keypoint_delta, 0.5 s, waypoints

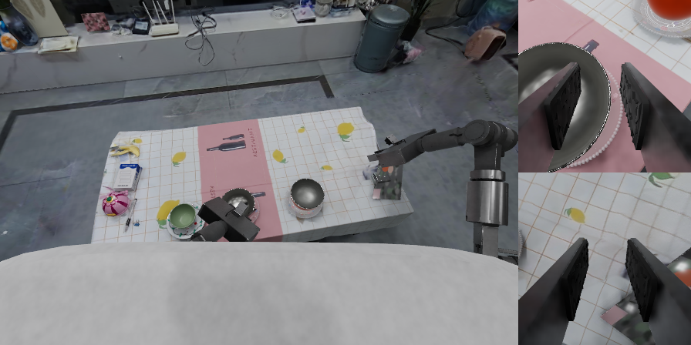R 408 718 493, -32 87 39, 85 7 53, 27. L -35 783 319, 39 71 59, 79 7 -61, 28. Base. Camera 883, 0 86 51, 100 0 0

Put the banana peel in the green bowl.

R500500500496500498504500502 L501412499505500497498499503 B500500500
